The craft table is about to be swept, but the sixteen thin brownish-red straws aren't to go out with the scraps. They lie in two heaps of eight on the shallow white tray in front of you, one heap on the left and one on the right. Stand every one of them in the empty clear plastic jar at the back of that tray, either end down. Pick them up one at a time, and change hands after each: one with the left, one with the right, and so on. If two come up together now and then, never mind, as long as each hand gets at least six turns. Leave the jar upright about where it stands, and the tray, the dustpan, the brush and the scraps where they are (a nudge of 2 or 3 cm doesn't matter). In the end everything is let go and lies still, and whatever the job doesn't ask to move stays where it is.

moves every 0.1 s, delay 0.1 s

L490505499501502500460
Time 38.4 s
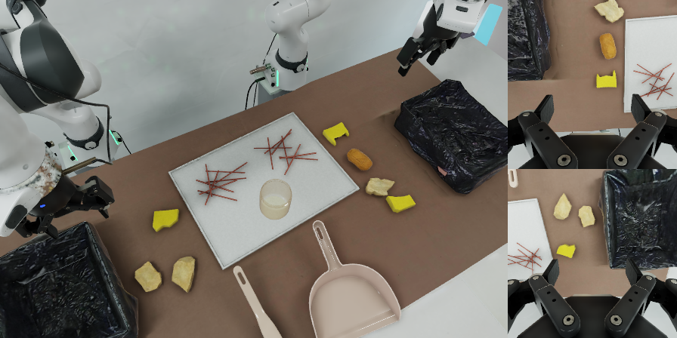C559 R423654312503600499410502456088e366605417 L598653413495600502411497454087e544606513

L480509497503503500460
L461523495505506500460
L447535494506507500464
L438545493507508500478
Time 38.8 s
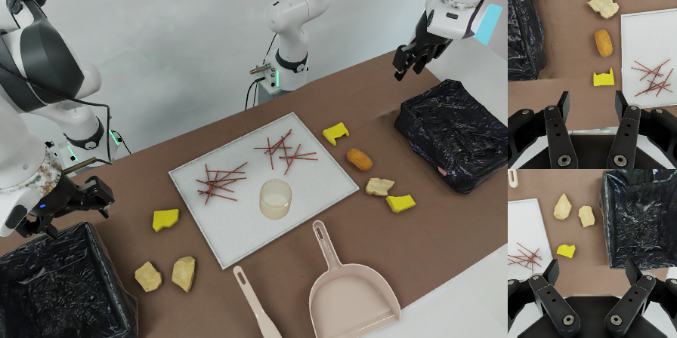C559 R423654312503600499410502456088e366605417 L592656411494600505409497458050e543606513

L436550494507507499489
L438552495506507498500
L440552496506507498500
L442553497505507498500
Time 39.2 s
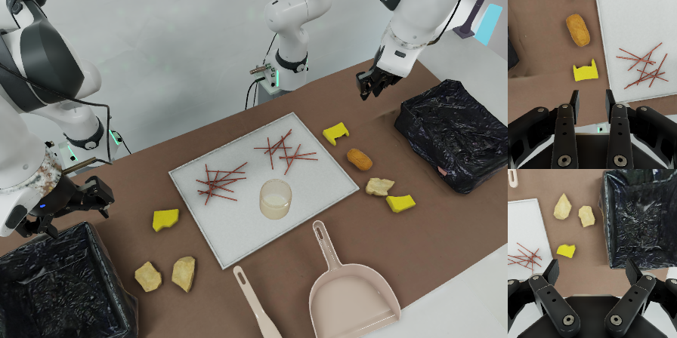C559 R423654312503600499410502456088e366605417 L572671408493599514406498466033e541606512

L444553496505507499500
L445555494505507499500
L444557492506507499500
L444558490506507500500
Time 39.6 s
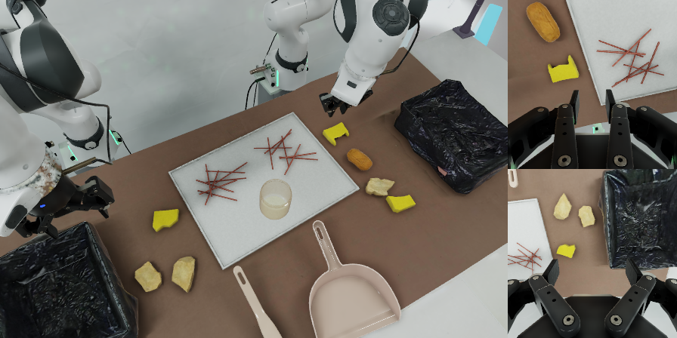C559 R423654312503600499410502456088e366605417 L554687407494598521403500474033e539606510

L444559489506507500500
L446560489505506500500
L447561489505506500500
L449561489505506500500
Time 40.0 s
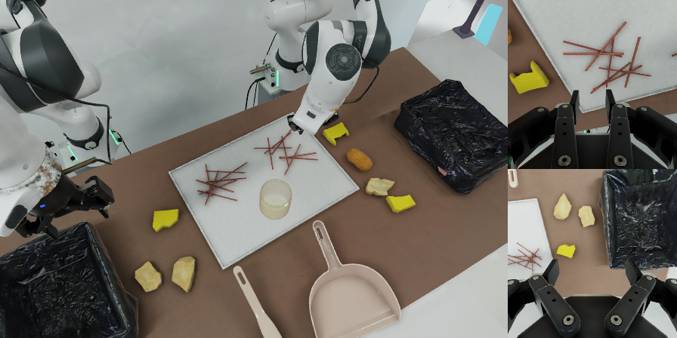C559 R423654312503600499410502456088e366605417 L536704405494596528402499482033e539608502

L450562489505506499500
L457558489504505499500
L462554489503504499500
L473542490
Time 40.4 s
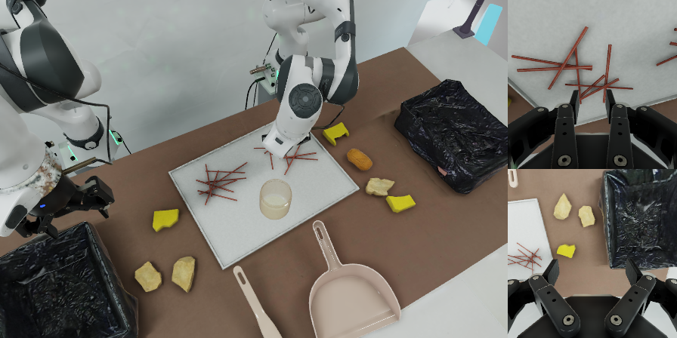C559 R423654312503600499410502456088e366605417 L520722403494594534401499487033e540612491

L482531490
L491516490
L496506491498500497500
L499500491498500497500
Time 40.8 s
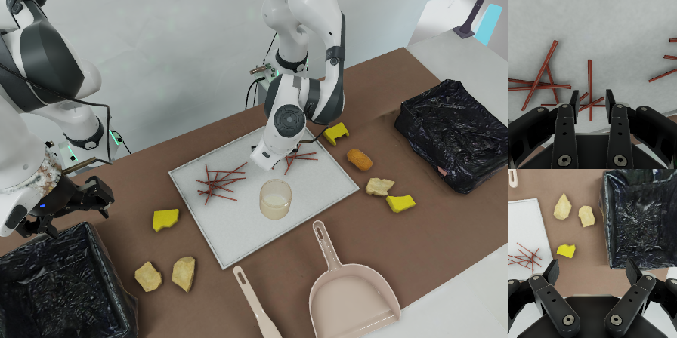C559 R423654312503600499410502456088e366605417 L515732403494593536401498489033e541616485

L499499492498500497500
L499499492498500498500
L499499493
L499500494
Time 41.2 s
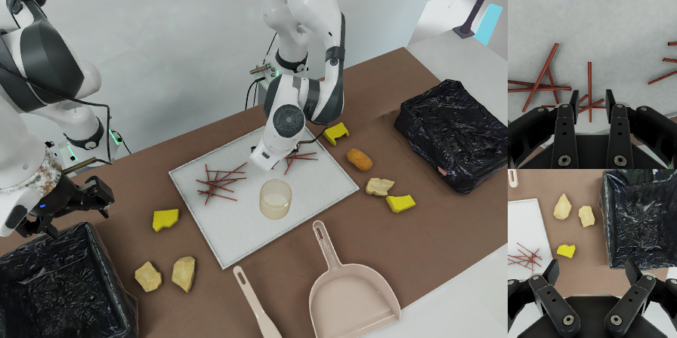C559 R423654312503600499410502456088e366605417 L515732402495594535401499489033e541616484

L499501496
L500502498
L500502499
L501502499
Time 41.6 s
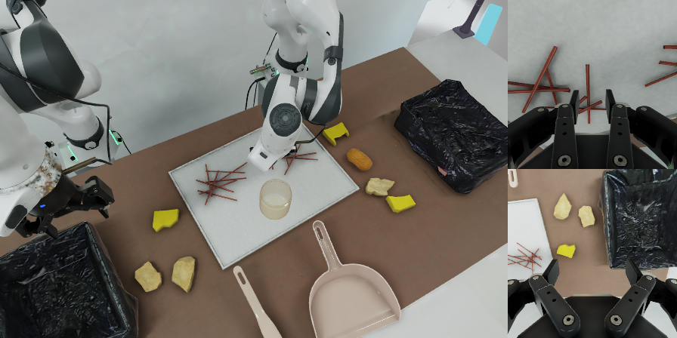C559 R423654312503600499410502456088e366605417 L514731401496594534401500489033e540616484

hold
hold
hold
hold
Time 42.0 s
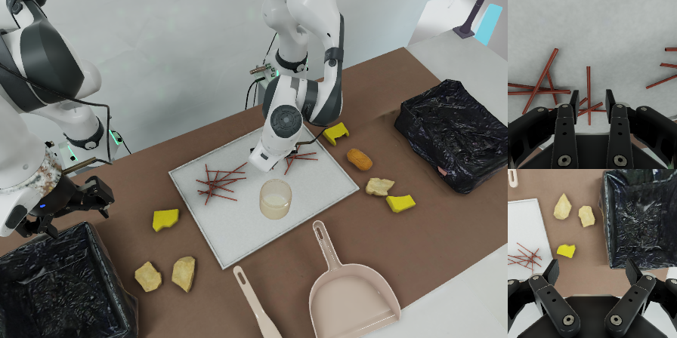C559 R423654312503600499410502456088e366605417 L514732401496594534401500489033e541616484

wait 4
L501502501500500500494
L501505501500500499494
L502507501500500499494
L501510502
L500512502
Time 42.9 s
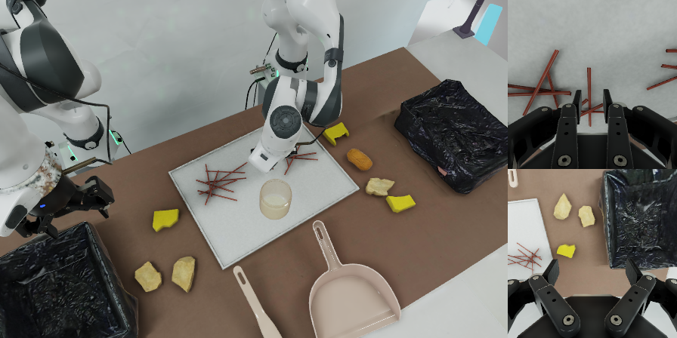C559 R423654312503600499410502456088e366605417 L515733401496594534401500489027e541616483

L500511502
L500512503
L501512503
L501511503
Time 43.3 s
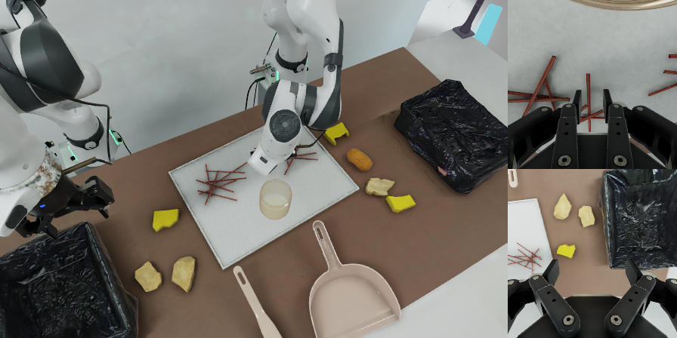C559 R423654312503600499410502456088e366605417 L514736400496594534401500489027e541617482

L501510504
L501508504
L501508505
L501508505
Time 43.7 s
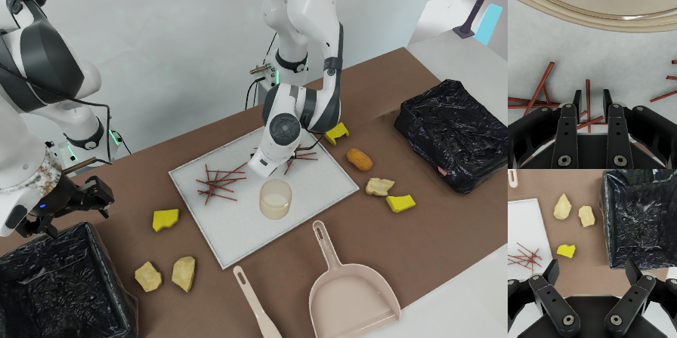C559 R423654312503600499410502456088e366605417 L514738400496594534401500489027e541618481

L501508505
L501509505
L501509505
L501509505
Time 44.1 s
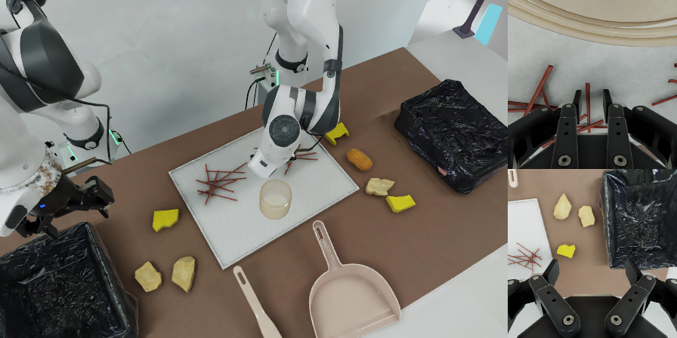C559 R423654312503600499410502456088e366605417 L514739400496594534401500489027e541618480

L501509505
L500500500
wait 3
R506503508500504500460 L500501500500500500473
R512506515500509501460 L500501500500500500473
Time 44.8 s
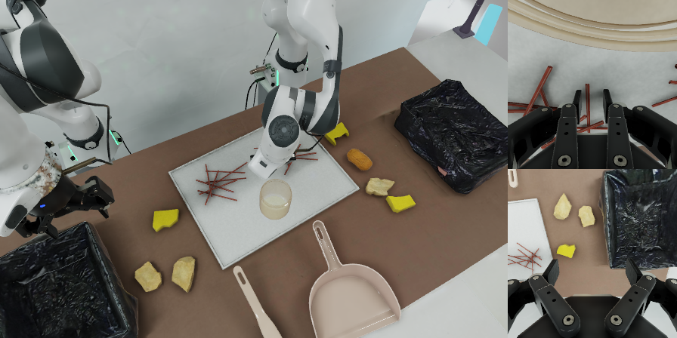C559 R423654312503600499410502457087e367605417 L514739400496594534401500489026e541618480

R525516531499516502460 L500501500500500500475
R534525544498521502460 L501502501500500500491
R538534553497524503468 L501497501497500500500
R536538558496525503475 L501492500494500500500
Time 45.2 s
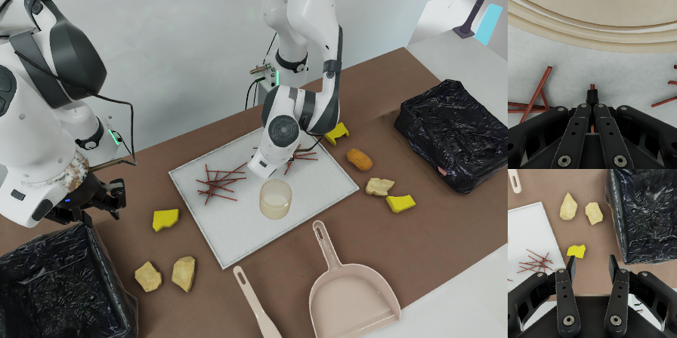C559 R432658319501600500404501471041e367605418 L514739400496594534401500489001e541618480

R532540559495525503487 L502480500487500499500
R529541558494525503500 L503469501482500498499
R528542556494525503500 L505454503476502498499
R528542554493525503500 L508442506473504499499
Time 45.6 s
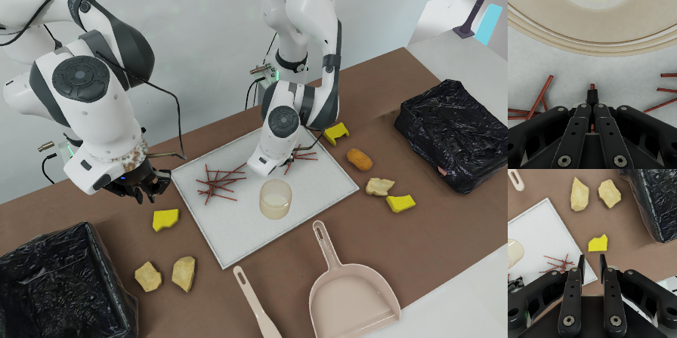C559 R446671336498600499400498496022e367604425 L514736395497597522401499489001e540616485

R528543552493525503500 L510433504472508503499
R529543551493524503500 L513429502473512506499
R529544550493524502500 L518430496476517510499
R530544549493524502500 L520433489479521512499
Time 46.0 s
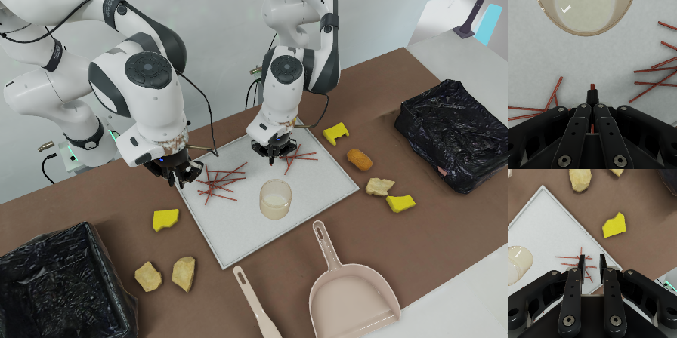C559 R457684353495600497402495521022e368604429 L514717390494600495400494499001e536608502

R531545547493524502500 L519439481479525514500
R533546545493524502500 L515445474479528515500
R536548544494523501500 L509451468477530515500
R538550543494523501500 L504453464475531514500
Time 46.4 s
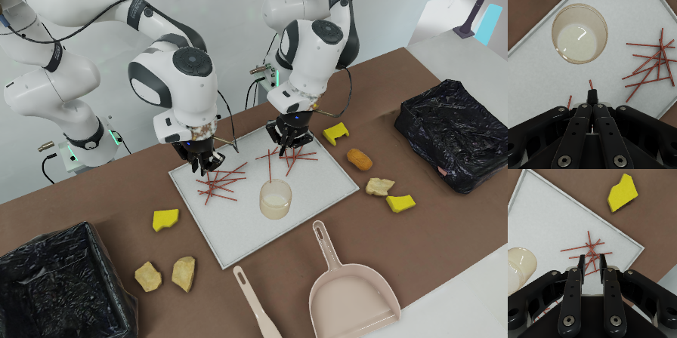C559 R467698369491599493411495545022e371604430 L520699383477595478405483526000e535606513

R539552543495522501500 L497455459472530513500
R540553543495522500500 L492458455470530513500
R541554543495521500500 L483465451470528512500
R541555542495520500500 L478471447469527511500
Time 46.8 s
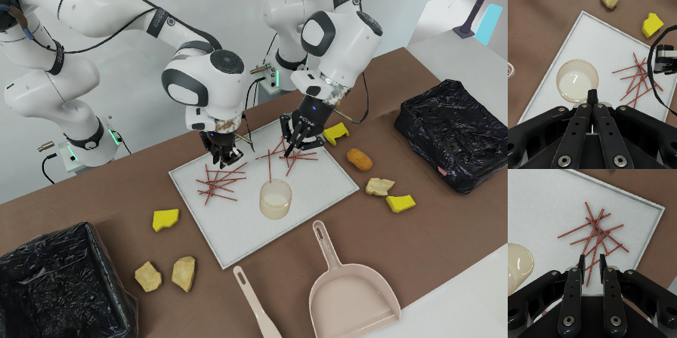C559 R478713384488599491424497565022e378606424 L521685372456582463421483558000e537606511

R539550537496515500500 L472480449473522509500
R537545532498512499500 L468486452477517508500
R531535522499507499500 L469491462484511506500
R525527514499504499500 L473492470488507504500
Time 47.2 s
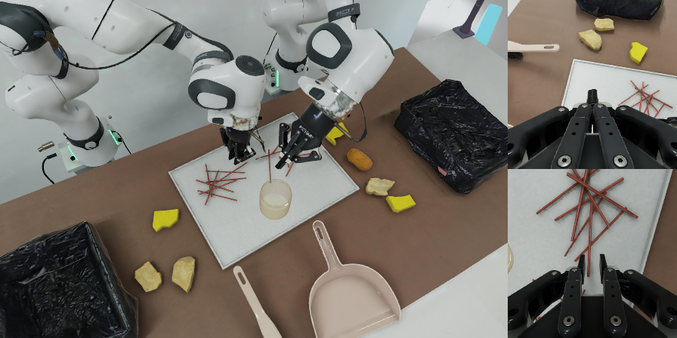C559 R487728397486598489434499576022e388611417 L514681359441568456437494577000e539608503

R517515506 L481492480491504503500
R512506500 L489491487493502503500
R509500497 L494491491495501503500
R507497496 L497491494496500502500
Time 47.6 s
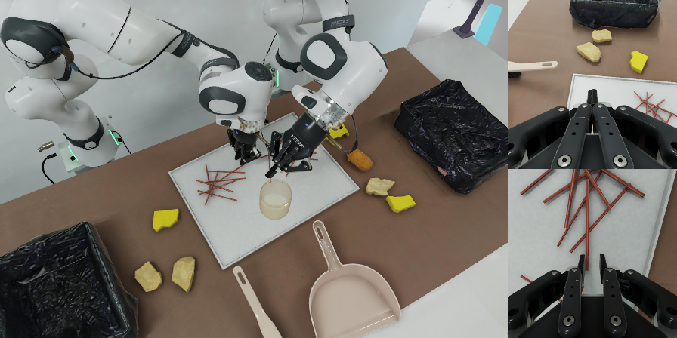C559 R490734400485598491436498577022e393614413 L509681355438565456440498580000e540609498

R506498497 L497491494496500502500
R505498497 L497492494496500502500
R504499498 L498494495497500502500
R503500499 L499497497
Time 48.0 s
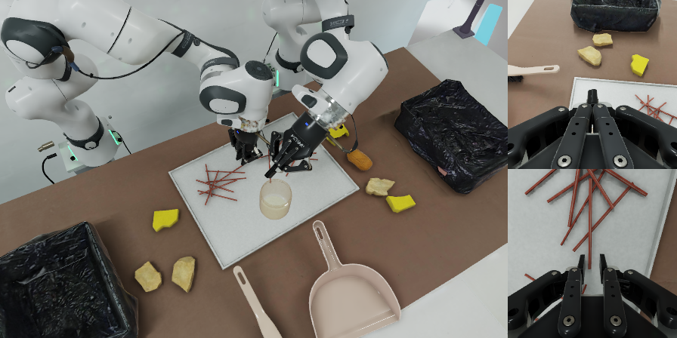C559 R491733400486598489436499577022e393614413 L509679354437563454440499580000e540609498

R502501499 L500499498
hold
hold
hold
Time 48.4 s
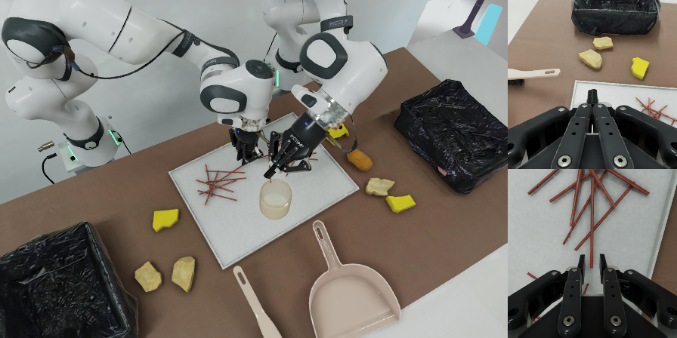C559 R492733399486598488436500577022e394614413 L508679353437562454440499580000e540609498

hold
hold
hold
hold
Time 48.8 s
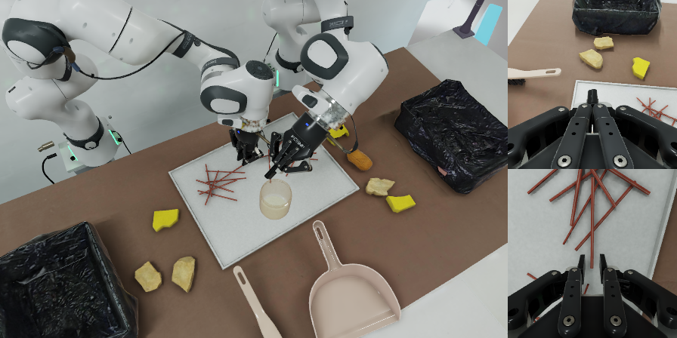C559 R492734399486598489437500577022e394614413 L509679353437562453440499580000e540609498

hold
R498489497501500498500 L500495505504498499527
R496479493503500496500 L501491509509496498527
R490458483506500492500 L502490517517492496525
R482440474508499489500 L503491525523489493513
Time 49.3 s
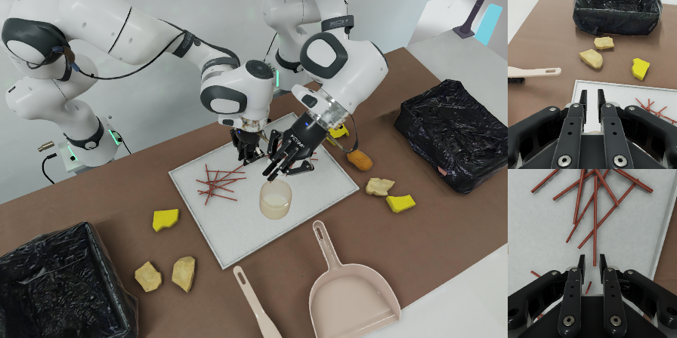C559 R493732398488599490437500578022e392613413 L508678353438564454439496579020e540609498

R473426464509499486500 L504495533527485491500
R465421460509499484500 L505500539529482490500
R459423460509499483500 L506510545531479488500
R457428460509498483500 L508519549533476485500
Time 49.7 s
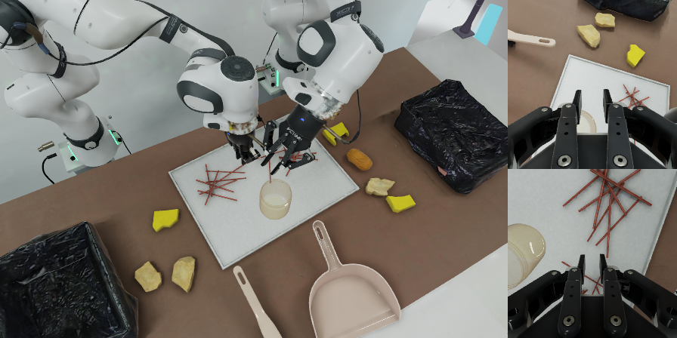C559 R491709385505600503438501578022e380607421 L509678360450580467426480564027e539608500

R458434463509498483500 L509529550533473483500
R461439466510498483500 L510535549532471481500
R466447471510498484500 L511543547529471480500
R470453475510498485500 L512550545526471479500
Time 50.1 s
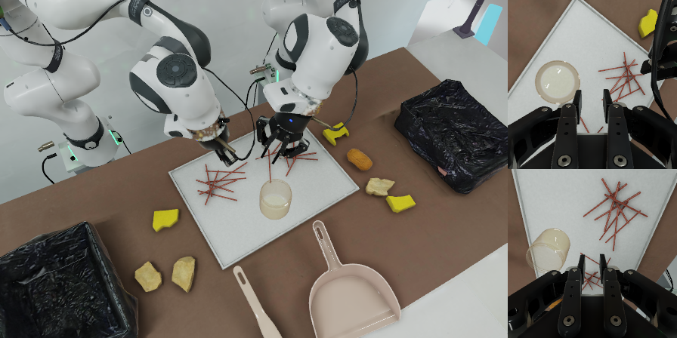C559 R482691372520598511438504578022e370604429 L510686371468593483411476538027e538608501

R476458480509498486500 L513562541523473479500
R481461483509498487500 L513571538520475479500
R485464486508497488500 L513579534516479482500
R486465487507497488500 L512582530513483484500
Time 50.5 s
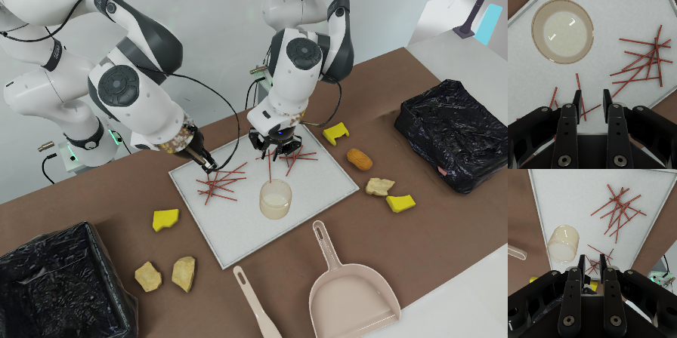C559 R475680363531593518439505579022e366604431 L511704382487599500401487509027e537609498

R487468488506497489500 L512576523508489487500
R488469489506497489500 L511568518504493490500
R489474491505497491500 L510551513501496493500
R490478492504497493500 L510537511500497494500
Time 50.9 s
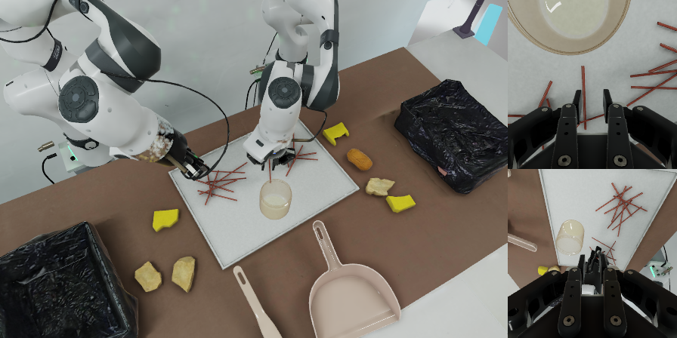C559 R471671355539589523440506579022e365604429 L511729388494599509400494498027e537613490

R495484497503497494500 L511520509500498494500
R499488502503497495500 L511508508499498494500
R502492505503497495500 L511502506499498494500
R502494506503497495500 L511500506499498494500
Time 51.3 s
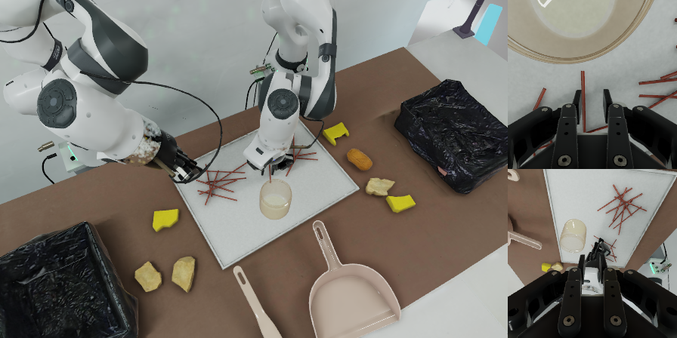C559 R469669353540589523440506580022e365604429 L511733389494599509400494497027e537614488

R502494506502497496500 L511501507499498494500
R502494505502497496500 L511501507499498494500
R501495504502497497500 L509500507499499495500
R500496503501498498500 L506498506500499496500
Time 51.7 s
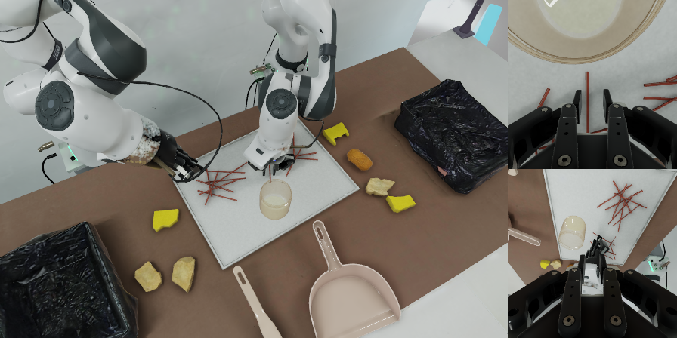C559 R469668354541587525439506579022e365604429 L513734389497600509400497496027e537614488

R500498502 L504497505
R501499502 L502496504
L502496503
L501498502
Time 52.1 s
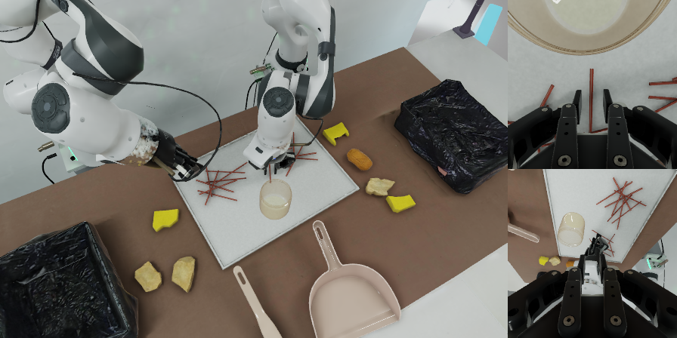C559 R470667355542587527438506578022e365604429 L514734390499600509400500495027e537613489

hold
hold
hold
hold
hold
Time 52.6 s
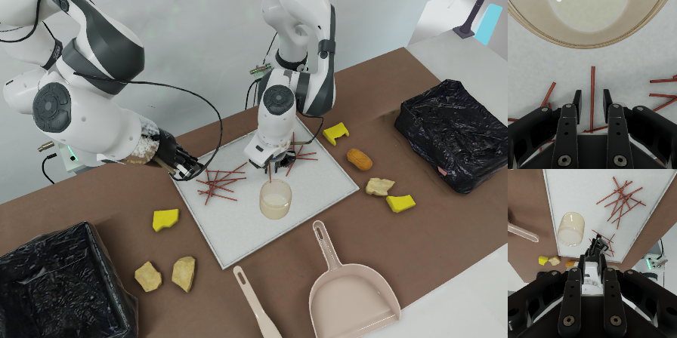C559 R470667355542587527437507578022e365604429 L514733390500600508400500495027e536613489

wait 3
L499501496
L499502494500501501500
L498506493
L498510491500502501500
L498514491
L498516490
L497515490
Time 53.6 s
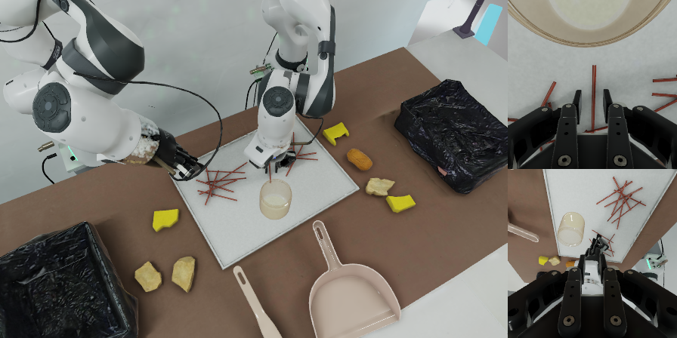C559 R470667355542587527437507578022e365604429 L514735391500600510400501496027e537613489

L497513489
L497512489
L497510489
L497509490
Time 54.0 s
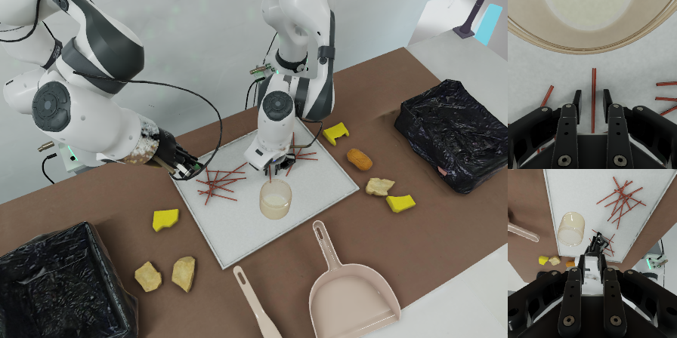C559 R470667355542587527437507578022e365604429 L514737391500599510400501496027e537614487

L497509490
L497508490
L498508490
L498508490
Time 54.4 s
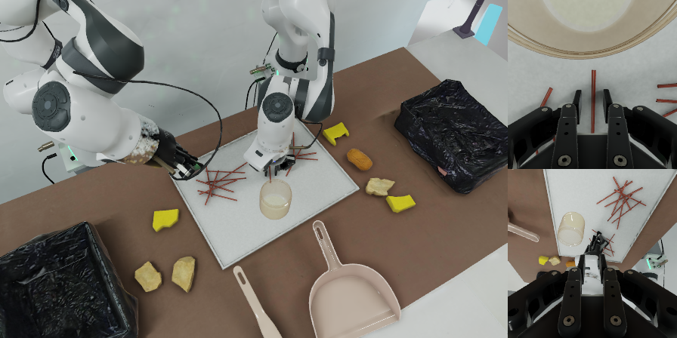C559 R470667355542587527437507578022e365604429 L514738391500599510400501496027e537614487

L498508490
L498508491
L498508491
L498508491
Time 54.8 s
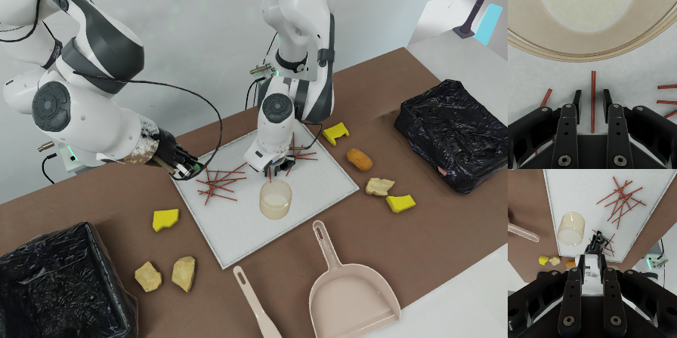C559 R470667355542587527438507578022e365604429 L514739391500599510400501496027e537615486

L498507491
L498507491
L498507491
L498506491
L498506492
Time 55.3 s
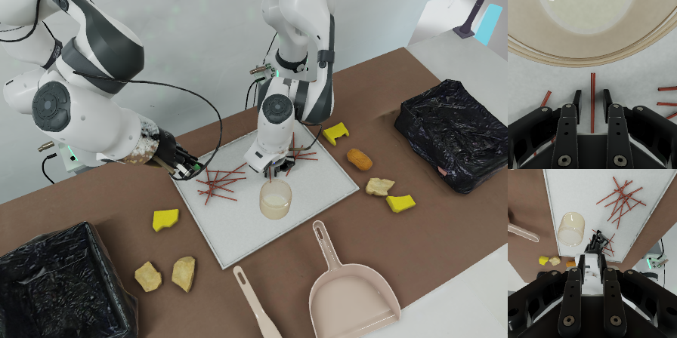C559 R470667355542587527438507578022e365604429 L514740390500600509400500496027e537615486

L499504494
L500500500500500500500
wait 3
L500501501500500500473
L500501501500500500473
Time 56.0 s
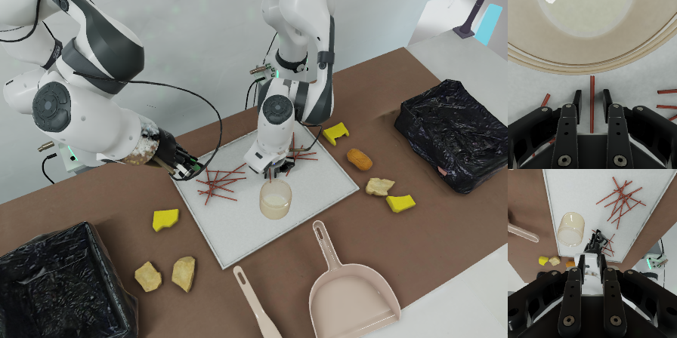C559 R470667355542587527438506578022e365604429 L514740390500600509400500496026e537615486

L500501501500500500475
L501502501500500500490
hold
hold
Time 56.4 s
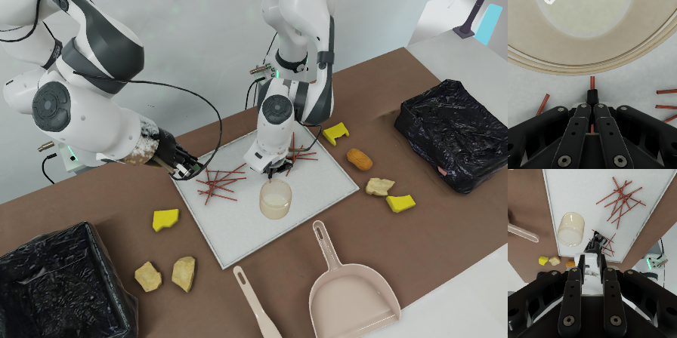C559 R470667355542587527438506578022e365604429 L514740389500600509400500496001e537615485

hold
hold
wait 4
R499504505495496500511 L501497501497500500499
R499508510490492500511 L501492500494500500499
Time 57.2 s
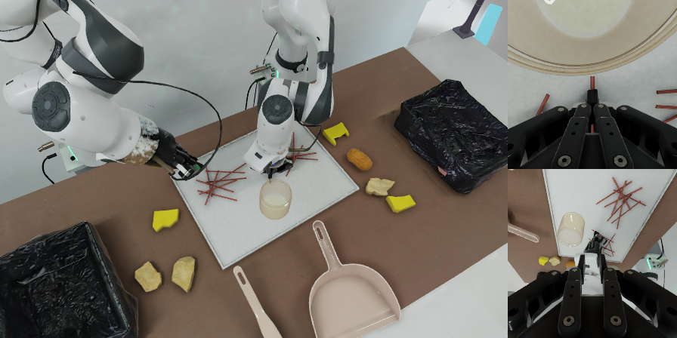C559 R469667355542587526438507578022e365604430 L514740389500600509400500496001e537615486

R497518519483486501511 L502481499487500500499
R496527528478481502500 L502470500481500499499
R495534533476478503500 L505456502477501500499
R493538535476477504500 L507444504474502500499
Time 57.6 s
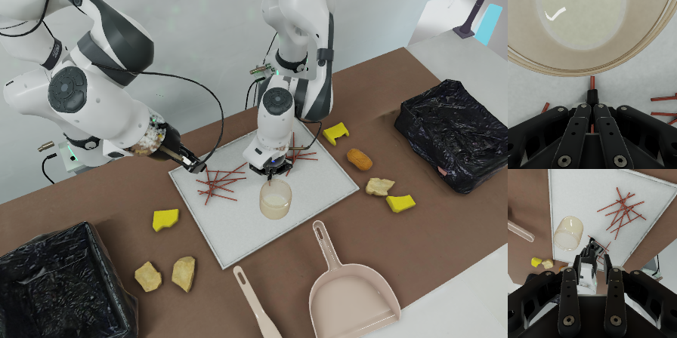C559 R469672359538591518429516568033e363604434 L513738386499600497400499497001e536613490

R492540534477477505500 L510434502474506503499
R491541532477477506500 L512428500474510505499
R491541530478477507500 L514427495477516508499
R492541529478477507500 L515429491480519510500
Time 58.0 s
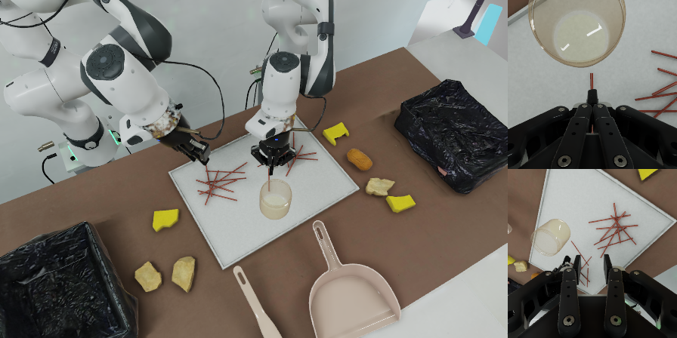C559 R468685369531595504415525546033e359604444 L514721382493595471400495505000e535608504

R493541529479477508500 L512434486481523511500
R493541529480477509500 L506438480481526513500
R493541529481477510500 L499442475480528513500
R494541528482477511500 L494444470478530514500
